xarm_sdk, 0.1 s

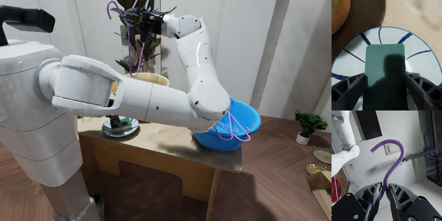R 376 -83 582, -3 99 14, 35 -12 93, 14. L 398 45 43, 30 -29 -91, -71 -71 -1, 58. Camera -286 -516 637, 79 33 -51, 38 -92 0
right.set_servo_cartesian([375.9, -82.6, 581.9, 81.3, -19.8, -175.6])
right.set_gripper_position(153)
left.set_servo_cartesian([397.6, 45.4, 42.6, -179.5, -24.9, -45.2])
left.set_gripper_position(621)

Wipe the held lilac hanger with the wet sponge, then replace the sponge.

right.set_servo_cartesian([375.8, -82.6, 581.9, 81.4, -19.8, -175.6])
right.set_gripper_position(0)
left.set_servo_cartesian([396.7, 45.0, 34.6, -179.8, -24.8, -45.0])
left.set_gripper_position(184)
